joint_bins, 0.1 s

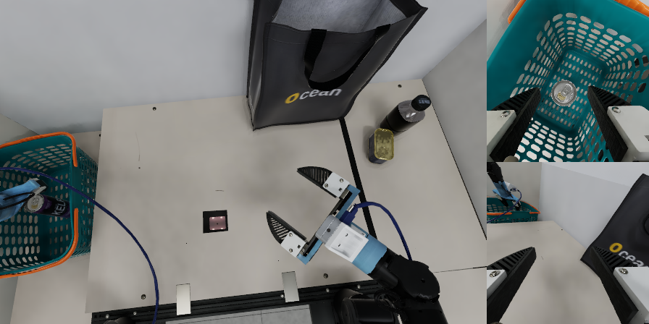R joints -8 47 -22 -89 -48 55, 255 -137 228, 72 66 -22, 69 -65 32, 95. L joints 34 104 -69 -2 33 2, 356 547 44, 35 26 -90, 58 -81 -1, 81. Camera 167 -40 716, 32 -3 -95, -11 -99 -1

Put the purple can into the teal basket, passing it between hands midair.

128 128 128 128 128 128 255 128 122 121 128 140 127 219
